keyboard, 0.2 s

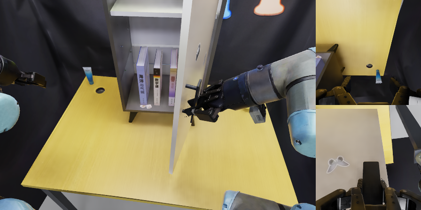R 91 408 378, -68 67 29, -39 0 -92, 32. L -417 445 521, 6 82 57, -99 0 11, 70. Camera 908, 0 73 69, 100 0 0

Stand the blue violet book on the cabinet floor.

R> a10 w4 e2 x31
